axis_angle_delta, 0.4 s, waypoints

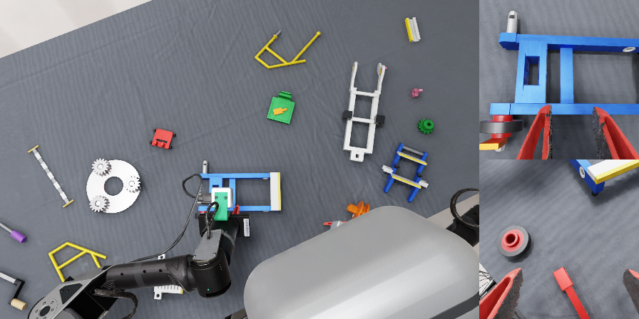R 138 -113 68, 49 54 -69, 63 -76 -15, 78. L 301 54 84, 45 -35 -82, -46 -88 13, 27. Camera 217 68 923, 21 -10 -97, -44 -90 0

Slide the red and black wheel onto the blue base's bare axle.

right position: -2.7 3.6 -1.4; rotation: 0.20 -0.96 0.17 10.9; gripper: 7.8
left position: 2.3 -2.1 -2.4; rotation: 0.14 -0.96 0.26 5.6; gripper: 2.6
